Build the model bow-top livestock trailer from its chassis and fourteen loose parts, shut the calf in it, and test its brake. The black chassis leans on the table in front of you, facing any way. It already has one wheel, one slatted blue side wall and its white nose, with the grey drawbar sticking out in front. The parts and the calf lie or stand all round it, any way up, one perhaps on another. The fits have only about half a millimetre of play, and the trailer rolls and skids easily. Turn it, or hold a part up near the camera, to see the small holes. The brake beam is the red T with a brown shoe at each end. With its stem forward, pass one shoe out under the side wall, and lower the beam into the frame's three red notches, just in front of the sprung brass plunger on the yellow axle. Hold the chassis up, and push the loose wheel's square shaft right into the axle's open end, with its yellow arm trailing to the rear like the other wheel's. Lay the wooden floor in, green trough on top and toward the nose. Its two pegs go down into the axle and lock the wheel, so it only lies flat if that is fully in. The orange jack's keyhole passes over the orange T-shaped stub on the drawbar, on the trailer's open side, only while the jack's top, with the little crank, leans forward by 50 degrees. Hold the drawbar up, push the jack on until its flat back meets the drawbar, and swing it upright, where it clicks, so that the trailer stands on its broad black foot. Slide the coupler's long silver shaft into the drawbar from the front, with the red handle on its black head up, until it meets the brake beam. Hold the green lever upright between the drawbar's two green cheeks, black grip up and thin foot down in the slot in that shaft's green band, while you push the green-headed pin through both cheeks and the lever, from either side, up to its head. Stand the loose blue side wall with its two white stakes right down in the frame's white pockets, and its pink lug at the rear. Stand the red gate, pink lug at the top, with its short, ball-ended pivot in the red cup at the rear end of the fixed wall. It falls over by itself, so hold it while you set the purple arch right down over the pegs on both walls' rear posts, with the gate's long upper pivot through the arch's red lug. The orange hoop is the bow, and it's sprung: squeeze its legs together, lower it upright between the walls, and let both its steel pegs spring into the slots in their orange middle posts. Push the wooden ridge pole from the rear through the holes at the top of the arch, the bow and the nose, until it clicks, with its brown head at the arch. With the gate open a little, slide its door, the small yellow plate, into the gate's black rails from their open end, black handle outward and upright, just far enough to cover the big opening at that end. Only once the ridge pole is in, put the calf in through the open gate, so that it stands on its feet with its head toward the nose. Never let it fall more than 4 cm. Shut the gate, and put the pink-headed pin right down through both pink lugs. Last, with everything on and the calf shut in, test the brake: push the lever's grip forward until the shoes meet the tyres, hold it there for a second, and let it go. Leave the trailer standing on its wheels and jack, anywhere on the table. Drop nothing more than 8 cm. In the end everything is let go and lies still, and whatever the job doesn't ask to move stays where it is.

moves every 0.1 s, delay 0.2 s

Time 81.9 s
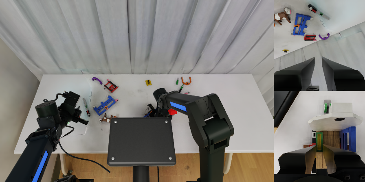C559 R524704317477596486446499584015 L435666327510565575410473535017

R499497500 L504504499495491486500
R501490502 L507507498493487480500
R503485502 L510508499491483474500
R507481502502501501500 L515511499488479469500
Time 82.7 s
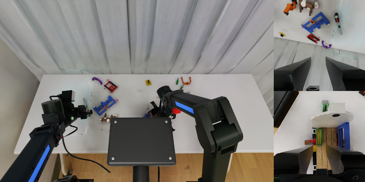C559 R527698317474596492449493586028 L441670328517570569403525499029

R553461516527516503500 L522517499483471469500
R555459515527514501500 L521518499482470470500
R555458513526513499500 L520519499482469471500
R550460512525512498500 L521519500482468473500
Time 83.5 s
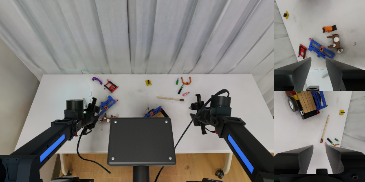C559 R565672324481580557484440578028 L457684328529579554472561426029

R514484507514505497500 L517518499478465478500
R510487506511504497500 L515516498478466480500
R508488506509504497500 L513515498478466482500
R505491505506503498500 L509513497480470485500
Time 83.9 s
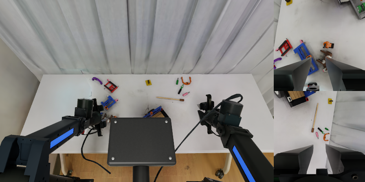C559 R571667325488569571489428568028 L464691328533582546522541411029

R503493504504501499500 L506512496482473488500
R501495504 L503510495485479491500
R501495503 L502508495487484493500
R500495503 L500507495490488495500
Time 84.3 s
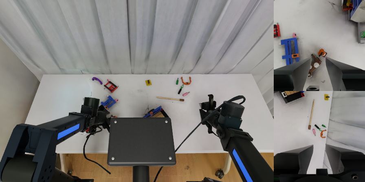C559 R573666326491566574490425566028 L468695328534585540558515420029

R500495503 L500506494491491496500
R500496503 L500505494494495498500
R500497502 L500505495496498500500
R500498501 L499505495497499501500
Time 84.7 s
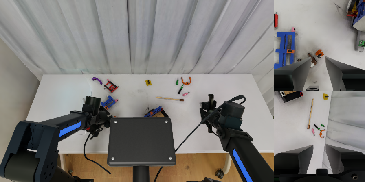C559 R573666326491565575490424565028 L468696328535586538569504428029

L498505495497499501500
L498505495497499501500
L498505495497500501500
L498504496
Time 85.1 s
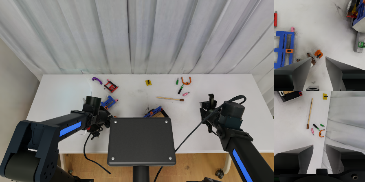C559 R573665326491565575490424564028 L469696327535586537570502429029

L498502498
hold
hold
hold
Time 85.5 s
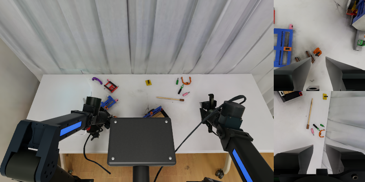C559 R573665326491565576489424564028 L468697326534587535571501429029

hold
L502507502
L504513504
L504509503
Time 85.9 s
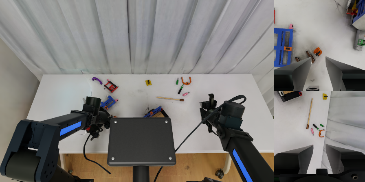C559 R573665326491565576489424564028 L468697326534587535570501429029

L504507504
L505509504
L505510504
L504505503
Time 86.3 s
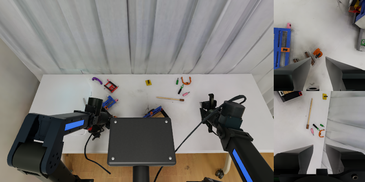C559 R573665326491565576489424564028 L469701327534587535570501429029

L503504503
L503505503
L504506503
L504505503
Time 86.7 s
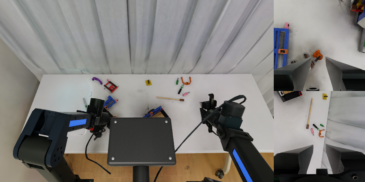C559 R573665326491565576489424564028 L470704328534587535570501429029

L504504503
L502503502501500500470
L502501501500500500470
L502500501500500500484
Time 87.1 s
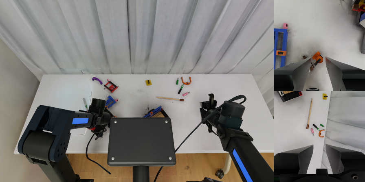C559 R573665326491565576489424564028 L471706329534587535570501429022

L501500500500500500488
L501500499500500500489
L501500499500500500489
hold
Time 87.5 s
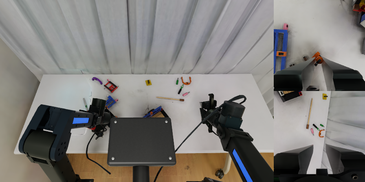C559 R573665326491565576489424564028 L471706330534587535570502429012

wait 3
R497498500497498501500 L500494499
R494497500494495502500 L500488499
R488500500488492504500 L500480500
R483504498484490505500 L500476501499501499490
R469510499479485507500 L495476497491507497490
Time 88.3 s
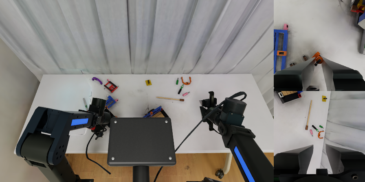C559 R572663328487567573488426566028 L471704329534587535570501429012

R457515500474481508500 L490479492484513495490
R444523500470479510500 L479480481480518487490
R437528500468479511500 L473481472477520479490
R436534499467480511500 L467484467482515468490
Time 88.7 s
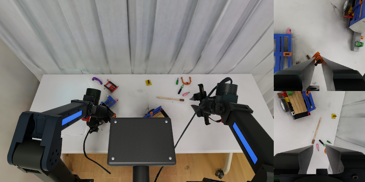C559 R560665330469582549478444580028 L469694329542588522563489423012

R438536499467481510500 L468485467489510461490
R449533497470484509500 L473491473497501461490
R457530494472486508500 L478494480504494463490
R471524492475490506500 L486497488507491471490
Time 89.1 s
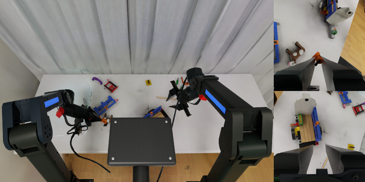C559 R537676334452588505460473587028 L457690319575567500541454421012

R479519491479492504500 L491498493508490478490
R487514490483494503500 L496499498507491484490
R491512489485495502500 L497501499505491488490
R496507489489498501500 L498499500503494493490
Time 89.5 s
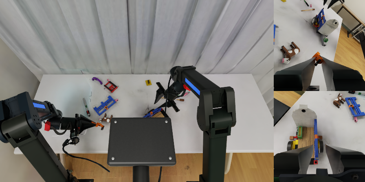C559 R526685336448582477449491586028 L451691315591538513533448421012

R498503490493500500500 L499497501501497496490
R499500492495500500500 L500496502500498497490
R500500492495500500500 L500497501499498498490
R499501492495500500500 L500497500499498498490
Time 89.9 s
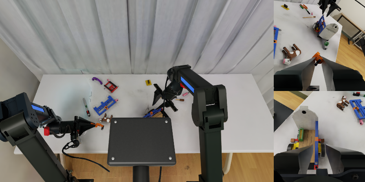C559 R525687335447580470446496584028 L451692315593532519534449421012

R500502492495501500500 L500497500
R500501494496501500500 L500497501
R500501496 L500498500
R500501498
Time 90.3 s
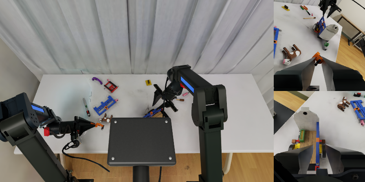C559 R525687334447579468446498584028 L451691315593531520534449421012

hold
hold
hold
hold
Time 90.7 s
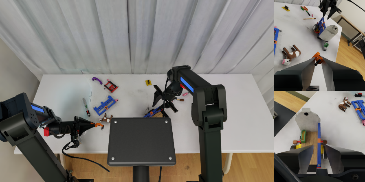C559 R525688333447578467446500584028 L451691315593530521534448421012

R497506498
R495512497
R495511498
R495510500
R496510499
R495511499
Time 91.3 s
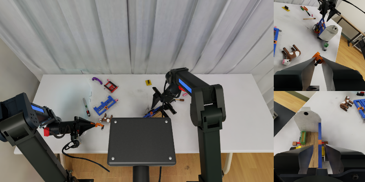C559 R523691332447578466447500585028 L451691315593530521534448422012

R496508500
R497506500
R497506499
R496506499
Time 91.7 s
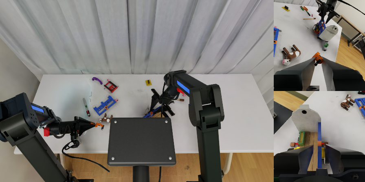C559 R522694331447578466447500585028 L451691315593530521534448421012

R495506499
R496506499
R498504500501499500472
R499502501501499500472
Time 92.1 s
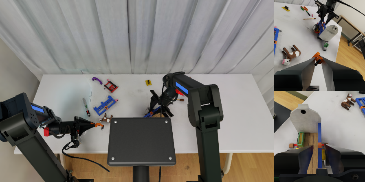C559 R520696330447578466447500585028 L451691315593530521534448421012

R499501501501500500485
R500501500501500499492
R500501501501500499492
R500501501501499499492
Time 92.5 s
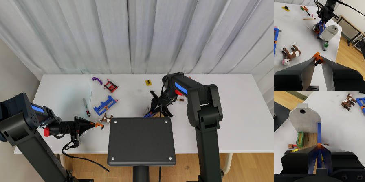C559 R520696330447578466447500585008 L451691315593530521534448421012

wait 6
R500495500
R500488500
R500485501500504501492
R500482501499508502492
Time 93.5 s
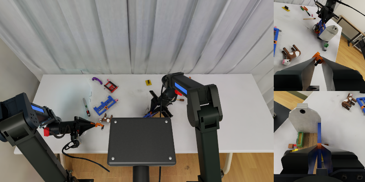C559 R520696330448579467446500584008 L451691315593530521534448421012

R497483505497516504492
R492483508496522507492
R487481512496527509492
R483479516497529511492
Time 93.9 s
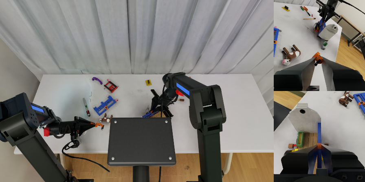C559 R521695331448581473454500589008 L451691315593530521534448421012

R482476517497529513492 L507501502499500502490
R481475518498529514492 L513503503498500505490
R483477514498524514492 L522506506499500506490
R484478512499520513492 L527508508499499506490
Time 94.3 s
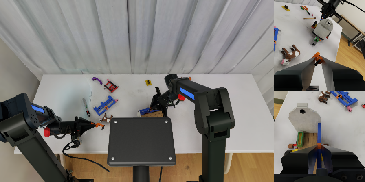C559 R518693336441580492485499599008 L452691314593532520535448422012

R486479509499514513492 L539511511500498504490
R488480507500511512492 L547512515501497503490
R489481505501508511492 L549511518502497500490
R490481504501506510492 L546509520503497497490
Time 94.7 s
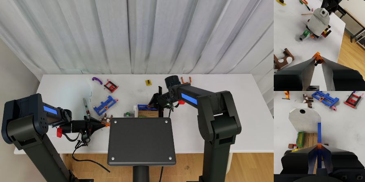C559 R516692338437578506510500600008 L465694315591538519537449422012

R490482504501503509492 L538505518503498493490
R491483504501500509492 L532503515502499491490
R492483503501499508492 L520500517502500493490
R492483502501499508492 L512497519503500496490
